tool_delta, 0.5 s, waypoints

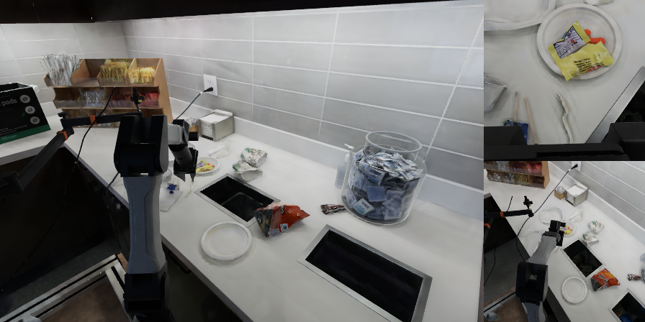R -216 522 778, 1 84 55, 100 0 -2, 31. Camera 575, -1 49 87, 100 2 0

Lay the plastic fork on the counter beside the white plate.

R502500513505502491493
